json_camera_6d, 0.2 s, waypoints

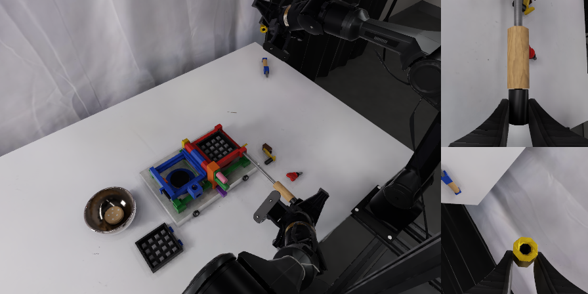R 129 -343 786, -32 -30 90, -83 -36 -42, 20. L 184 142 675, 23 -19 95, 56 -77 -29, 18. Camera 697, 0 -61 -79
{"right": {"position": [0.129, -0.343, 0.786], "rotation": [-0.455, 0.880, 0.137, -0.831, -0.365, -0.420], "gripper": 0.020}, "left": {"position": [0.184, 0.142, 0.675], "rotation": [-0.795, -0.603, 0.073, 0.561, -0.775, -0.291], "gripper": 0.018}}

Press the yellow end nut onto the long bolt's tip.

{"right": {"position": [0.129, -0.343, 0.786], "rotation": [-0.450, 0.883, 0.134, -0.831, -0.358, -0.427], "gripper": 0.007}, "left": {"position": [0.169, 0.130, 0.684], "rotation": [-0.804, -0.589, 0.073, 0.547, -0.783, -0.295], "gripper": 0.002}}
